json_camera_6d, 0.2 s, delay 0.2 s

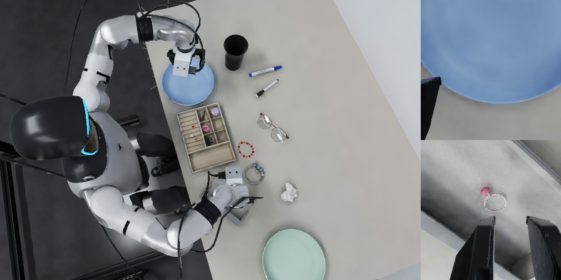R 74 191 848, 1 29 96, 100 -8 1, 20. L -76 -253 897, -1 26 97, -99 -16 3, 83. Camera 913, 0 -26 -97
{"right": {"position": [0.074, 0.191, 0.848], "rotation": [-0.082, -0.955, 0.285, 0.997, -0.083, 0.011], "gripper": 0.020}, "left": {"position": [-0.076, -0.253, 0.897], "rotation": [-0.161, 0.953, -0.256, -0.987, -0.159, 0.030], "gripper": 0.083}}

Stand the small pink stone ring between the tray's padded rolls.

{"right": {"position": [0.064, 0.187, 0.846], "rotation": [-0.508, -0.724, 0.467, 0.845, -0.524, 0.106], "gripper": 0.021}, "left": {"position": [-0.076, -0.253, 0.897], "rotation": [-0.160, 0.953, -0.256, -0.987, -0.158, 0.030], "gripper": 0.083}}
